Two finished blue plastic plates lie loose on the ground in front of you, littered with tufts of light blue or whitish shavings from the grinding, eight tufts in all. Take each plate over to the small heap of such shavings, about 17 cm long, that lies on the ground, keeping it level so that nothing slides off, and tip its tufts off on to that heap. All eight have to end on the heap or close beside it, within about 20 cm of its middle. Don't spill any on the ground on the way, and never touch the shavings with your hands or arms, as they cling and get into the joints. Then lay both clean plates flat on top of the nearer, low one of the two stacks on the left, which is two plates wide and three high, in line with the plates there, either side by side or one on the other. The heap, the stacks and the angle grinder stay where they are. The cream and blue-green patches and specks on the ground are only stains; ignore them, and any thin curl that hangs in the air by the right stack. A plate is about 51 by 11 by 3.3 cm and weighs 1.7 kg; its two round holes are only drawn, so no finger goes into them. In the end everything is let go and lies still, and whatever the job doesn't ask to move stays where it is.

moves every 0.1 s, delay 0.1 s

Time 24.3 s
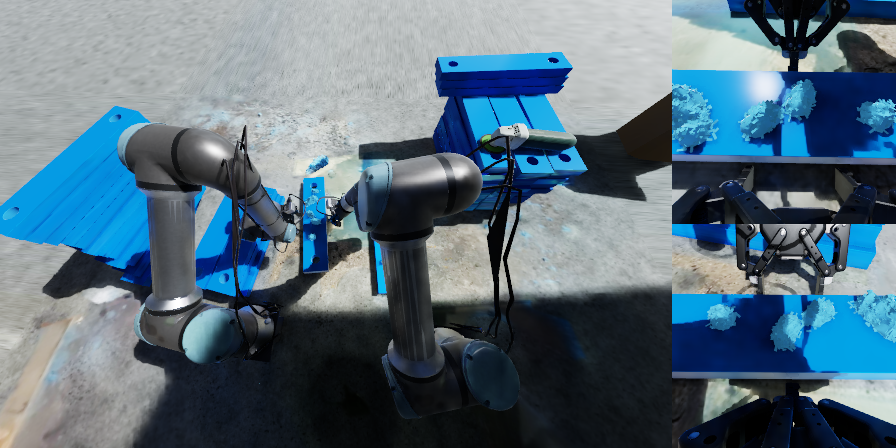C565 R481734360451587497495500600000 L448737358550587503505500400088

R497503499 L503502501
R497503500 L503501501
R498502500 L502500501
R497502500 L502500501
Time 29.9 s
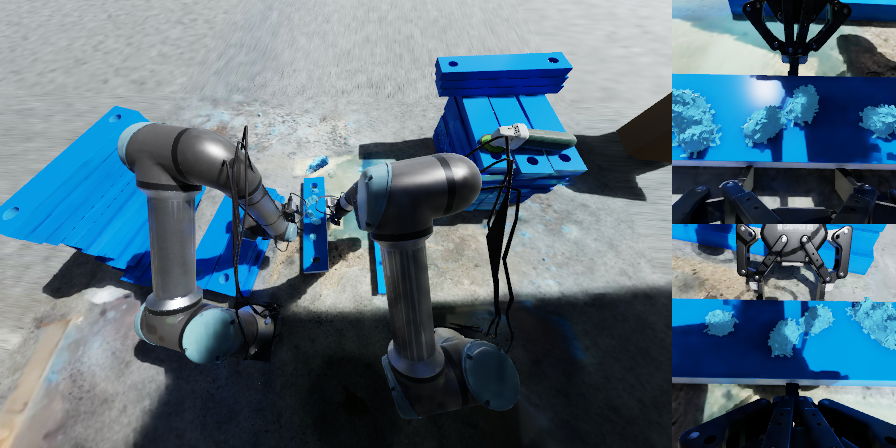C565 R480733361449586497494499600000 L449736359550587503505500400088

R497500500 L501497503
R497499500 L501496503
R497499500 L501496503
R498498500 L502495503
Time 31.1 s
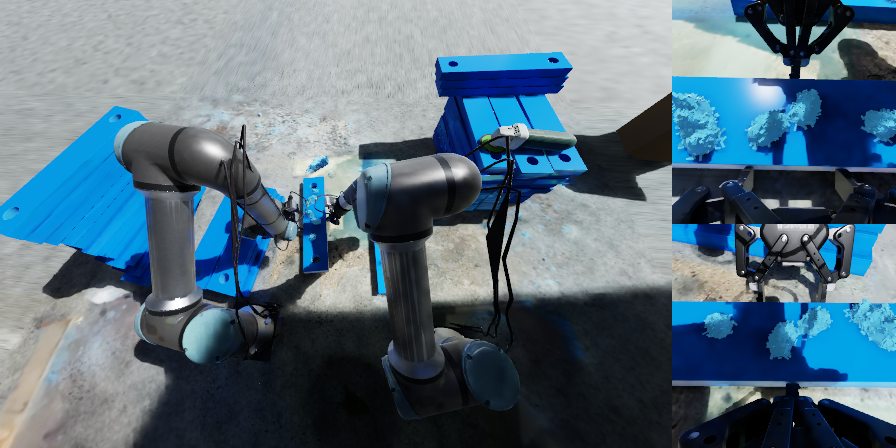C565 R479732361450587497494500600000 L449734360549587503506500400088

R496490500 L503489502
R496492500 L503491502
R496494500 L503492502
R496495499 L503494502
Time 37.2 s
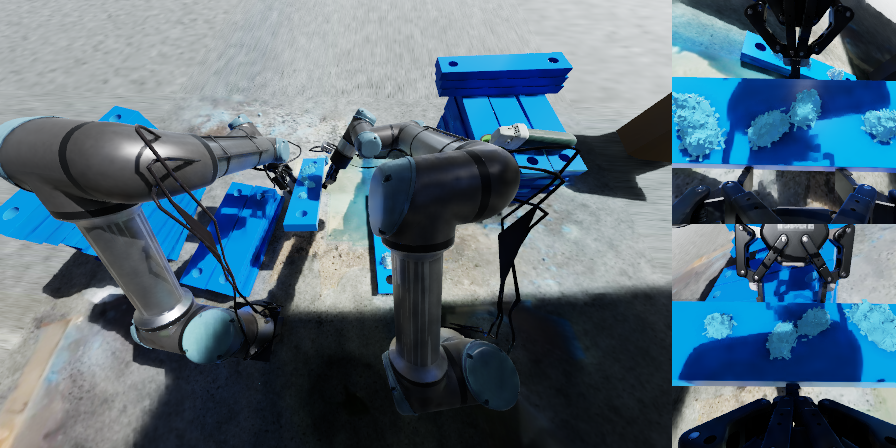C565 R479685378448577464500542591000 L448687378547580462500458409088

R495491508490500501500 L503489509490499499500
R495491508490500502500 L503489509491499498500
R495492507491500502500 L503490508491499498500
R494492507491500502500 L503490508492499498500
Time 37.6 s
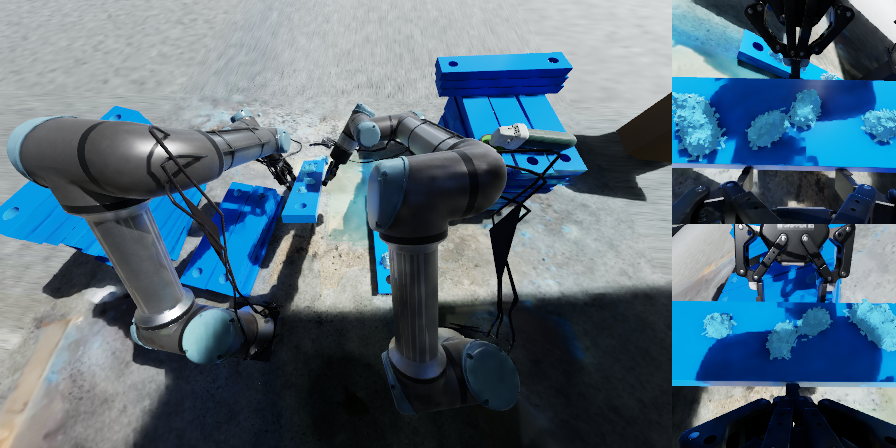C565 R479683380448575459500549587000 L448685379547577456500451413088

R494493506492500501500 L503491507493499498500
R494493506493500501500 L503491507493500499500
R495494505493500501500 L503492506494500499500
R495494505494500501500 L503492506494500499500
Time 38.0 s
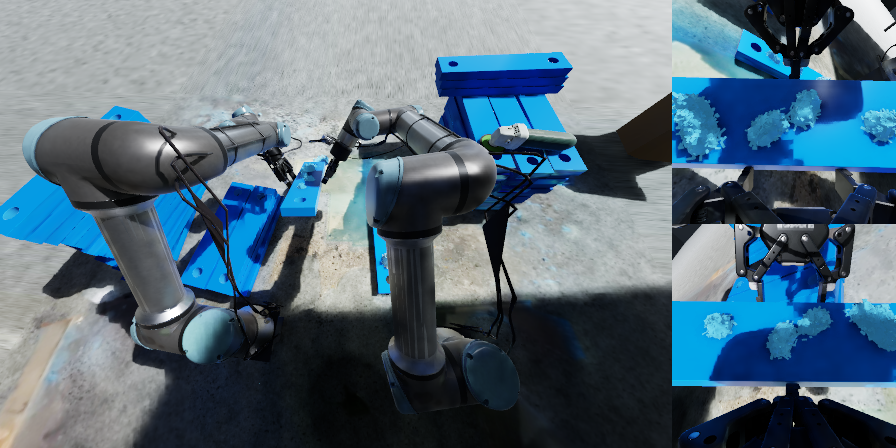C565 R479682382448571453500555584000 L448683380547574452500445416088

R495495504495501502500 L503493505495499499500
R494495504496501502500 L503493505496499499500
R494496503496501502500 L503494504497499498500
R494496503497500501500 L503495504497499498500
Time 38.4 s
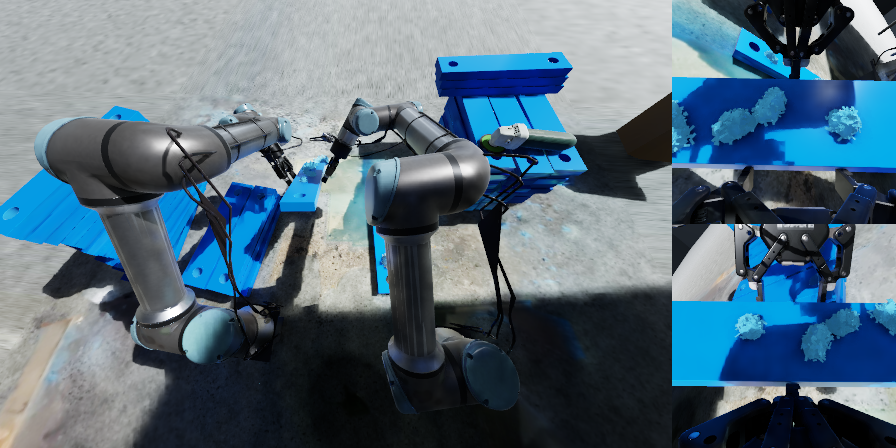C565 R479681382448569450500558581000 L448682381547572448500441419088

R495497502 L503496503
R495498501 L503496503
R495498500 L503496502
R495498500 L503497502
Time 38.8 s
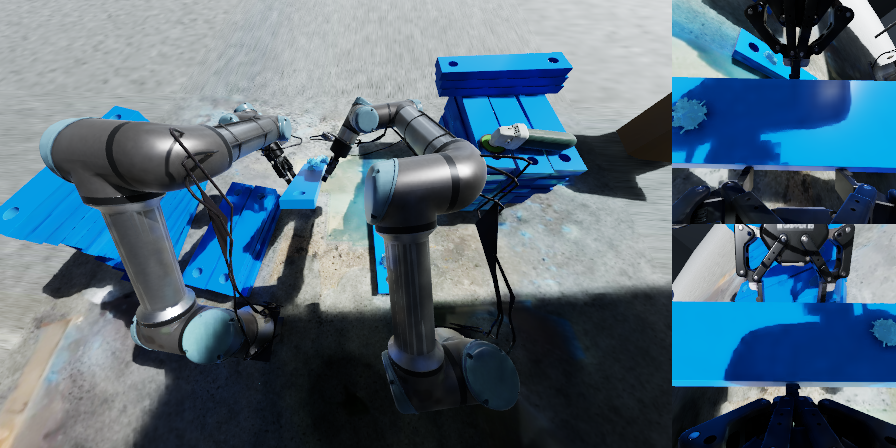C565 R479680383448568449500560580000 L448682382547570447500440420088

R495499500 L503497502
R495499500 L503497502
R495499500 L503497502
R495499500 L503497502
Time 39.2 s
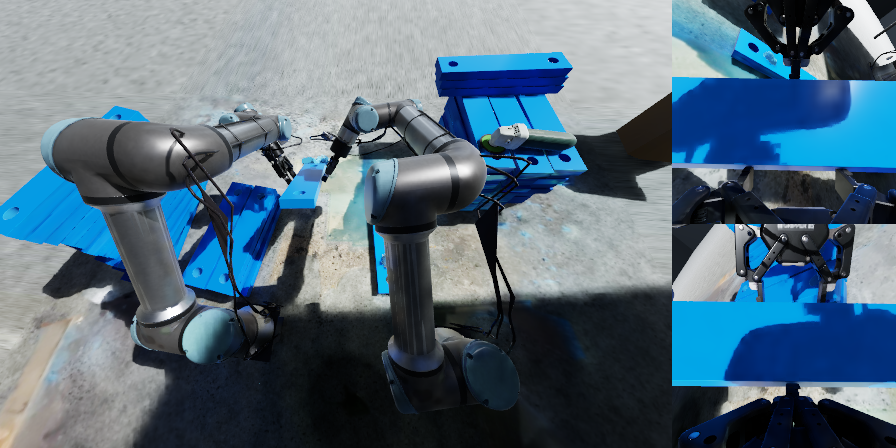C565 R479680383448568449500560580000 L448682382547570447500440420088

R495499500 L503497502
R494499500 L503497502
R494499500 L503497502
R494499499 L503497501
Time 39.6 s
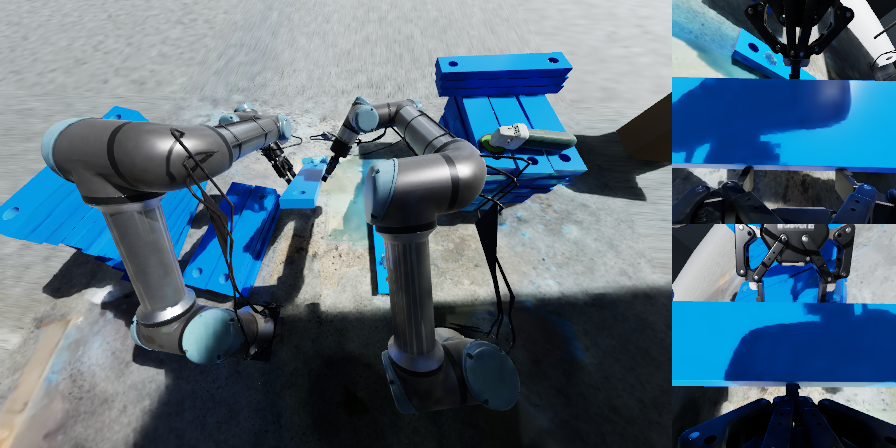C565 R479680383448568449500560580000 L448682382547570447500440420088

R494499499 L503497501
R495499499 L503497501
R495499499 L503497501
R494499499 L502497501
R493499498 L501497501
R491499498501501501500 L500498500502500499500
R490500497 L498498499
R488500496503501501500 L497498498503500499500
R487498495504501501500 L495498497504500499500
R485498494505501502500 L493498496505500498500
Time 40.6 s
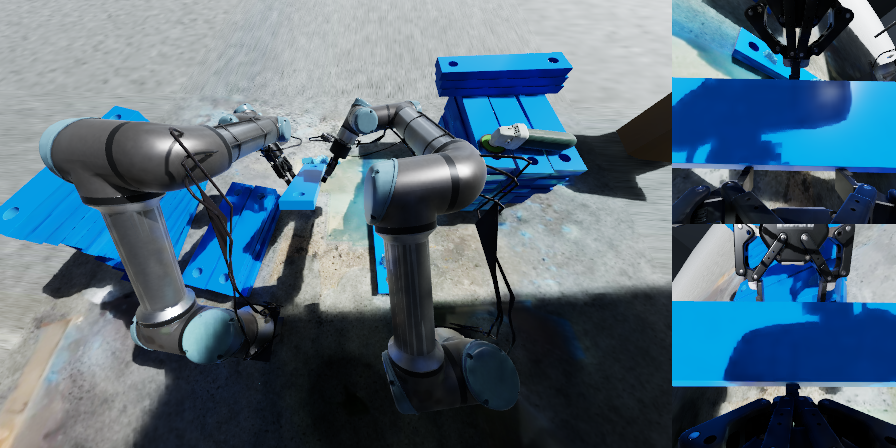C565 R478681382448569450501559581000 L447683381547571448500441420088

R484499493505501501500 L492498496505500498500
R482499492506501501500 L490499495506501498500
R480499492506501501500 L489499494507501498500
R479500490507501501500 L487500493507501498500
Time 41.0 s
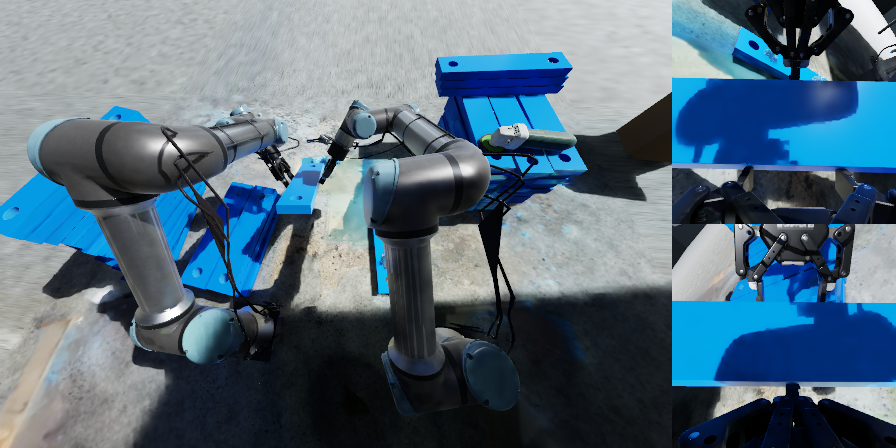C565 R475682381448571453501556583000 L445683380547573450499444417088

R477500490507501501500 L486500492508501498500
R477500489508502501500 L485500492508501498500
R476500489508502501500 L484501491509501498500
R476500488509502501500 L484501491509501498500
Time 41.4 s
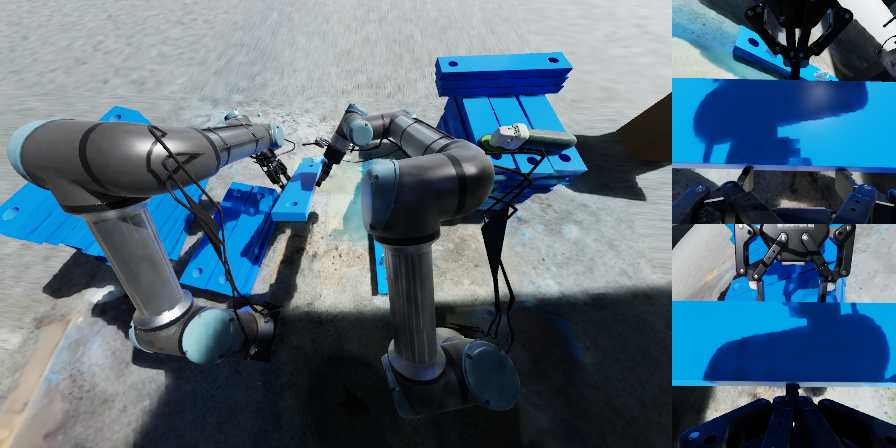C565 R471683378448574458502551586000 L441685378548575454497449414088

R476500488510501501500 L484501491509501498500
R476500488510501501500 L484501491510501498500
R476500488510501501500 L483501491510501498500
R476500488510501501500 L484501491510501498500
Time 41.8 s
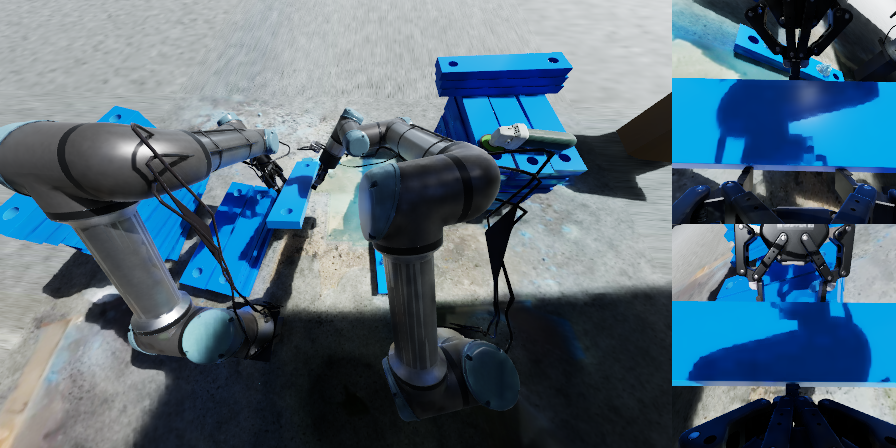C565 R467684376447577463504545589000 L437686376548578459496455411088

R476500488511502501500 L483501491510501498500
R476500488511502500500 L484501491511502498500
R476500488511502500500 L483501491511502498500
R476500488511501500500 L484501491511502498500
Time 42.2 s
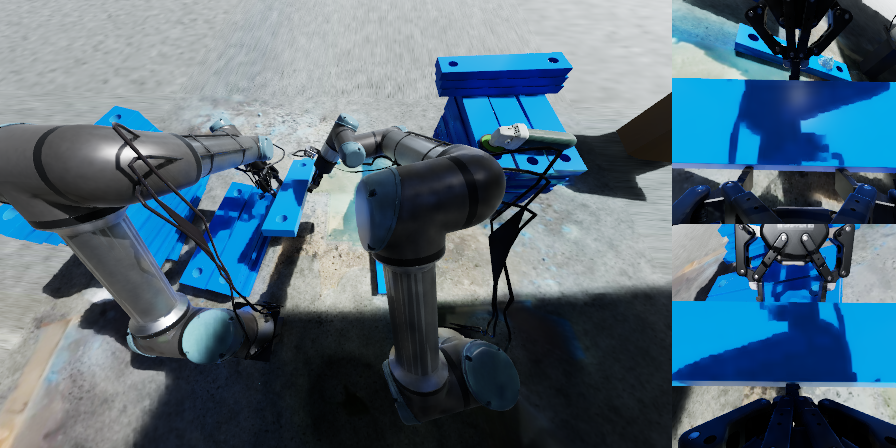C565 R462685372447580472505536593000 L432687373548581466495464407088

R476500488511501500500 L484501491511502498500
R476500488511501501500 L484501491511501498500
R476500488511501501500 L484501491510501498500
R476499488511501501500 L484501491510501498500
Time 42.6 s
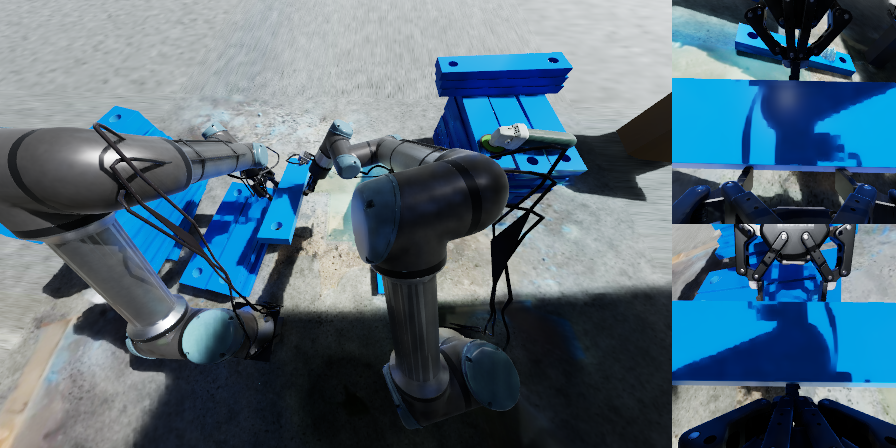C565 R458686369448583479507528596000 L427688371548583472493472404088

R476499488511501501500 L484501491510502498500
R476499488511501501500 L484502491510502498500
R476499488511501501500 L483502491510502498500
R481498491508501501500 L488501493508501498500
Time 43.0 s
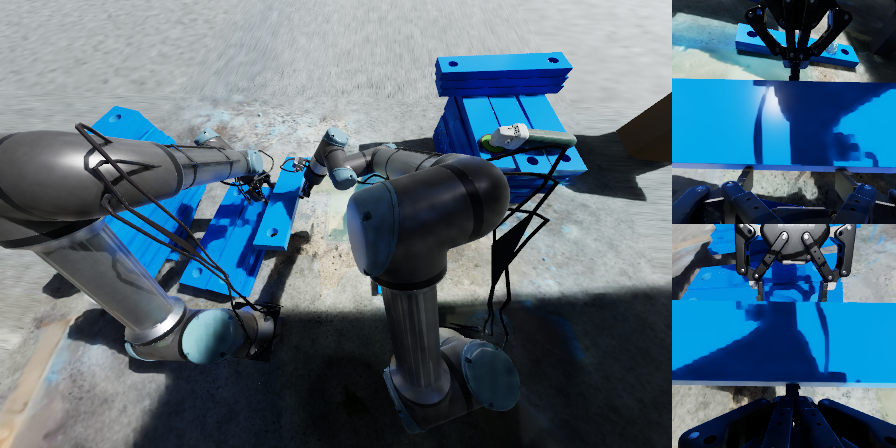C565 R453687367448585487508520598000 L423689369548585478491480402088

R481498491508501501500 L488500493507501498500
R482498491507501501500 L489500493507501499500
R484497493506501501500 L490499494506501499500
R483497493506500501500 L490500494506501499500
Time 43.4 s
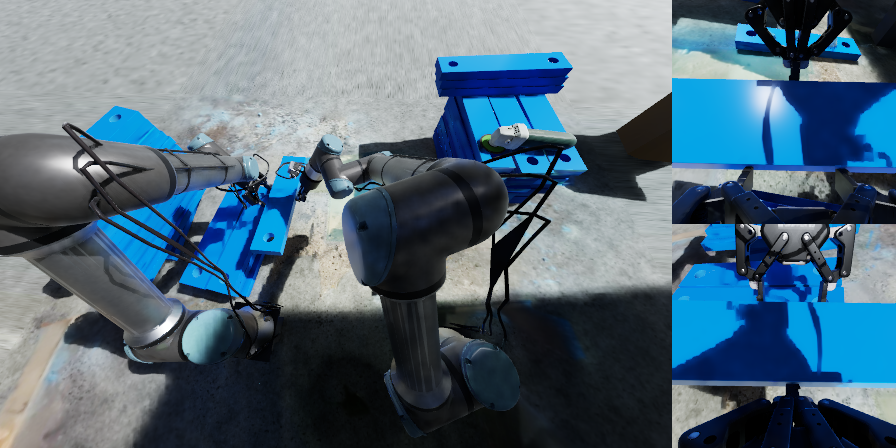C565 R450688364449585493510514599000 L420690367549586483490486402088

R484497493506500501500 L490500495505501499500
R484497493506500501500 L491500495505501498500
R486497494505500501500 L493499496504500498500
R487497495504500501500 L493499496504500498500
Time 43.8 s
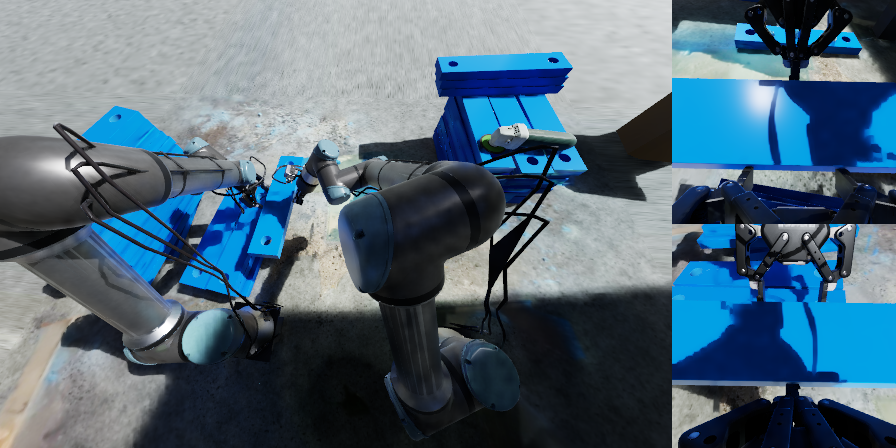C565 R448688363449586496510511599000 L417691366549586485489489401088

R487497495504500501500 L494499496504500499500
R487497495504500501500 L494498496504500499500
R488497495504500501500 L495498497504500499500
R488497495504500501500 L495498497504501499500
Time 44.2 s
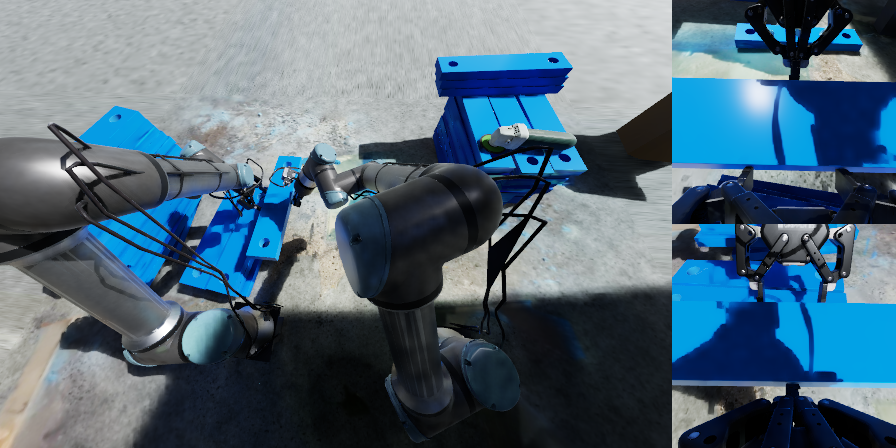C565 R446689362449586499511508599000 L416691365549586488489492401088

R489497496504500501500 L495498497503501499500
R489496496503500501500 L496498497503501498500
R490496496503500501500 L496498497503500498500
R490496497503500501500 L497498498
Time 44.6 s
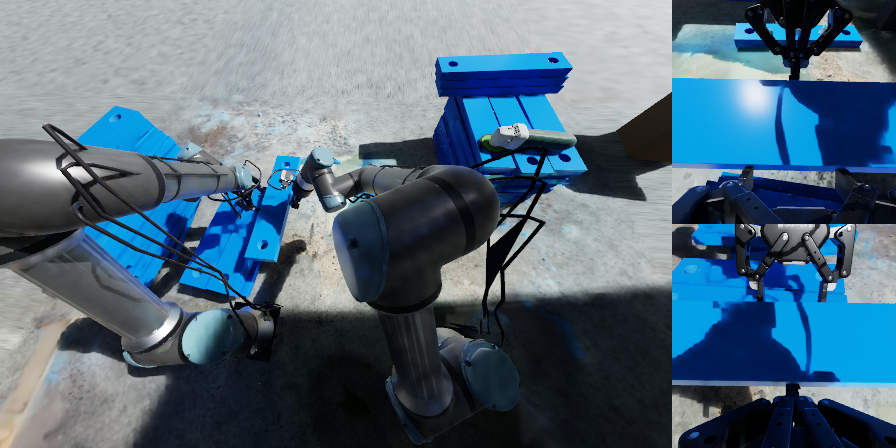C565 R444689361449586501511505599000 L414692364549587490489495401088

R491496497503500501500 L498498498
R491496498503500501500 L498498498502500499500
R492496498 L498498499
R492496498 L498498499
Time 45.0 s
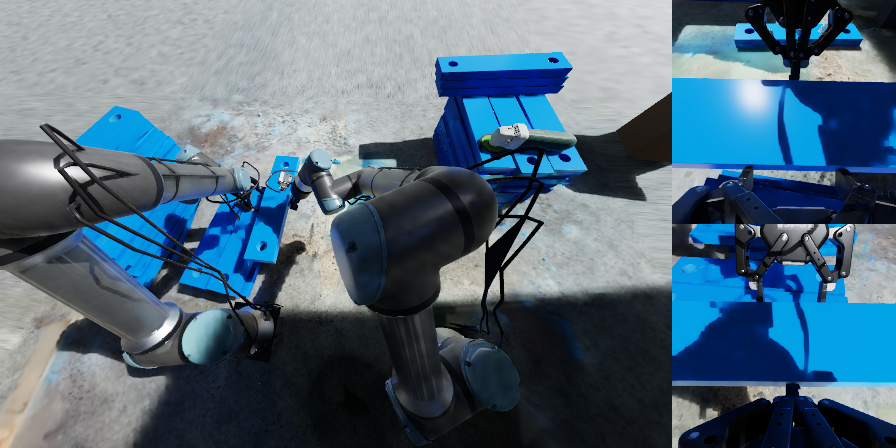C565 R443689360450586503512503599000 L413692363549586491489496401088

R492496497 L498498499502500499500
R492496498502499501500 L499498499
R492496498 L498498499
R492496498 L498497499502500499500
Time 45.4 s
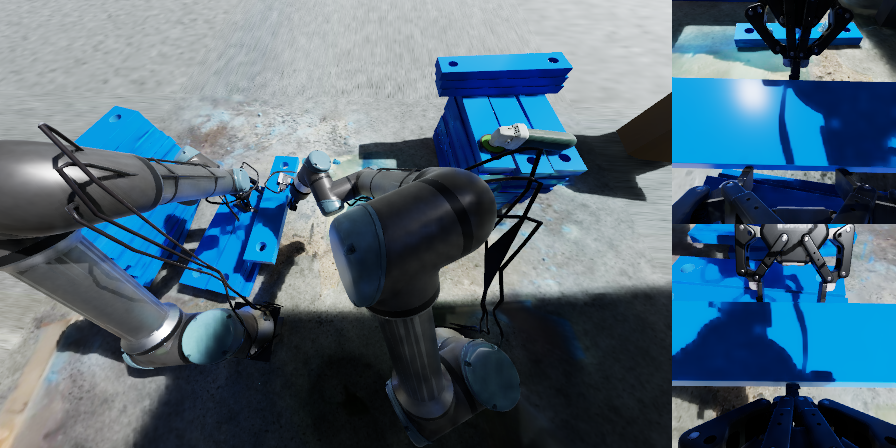C565 R442689360450586504512502599000 L412692363549587492488497401088

R492496497502499501500 L498497499
R492496497 L499497499
R492497497502500501500 L499498499502501499500
R492497497 L499498499
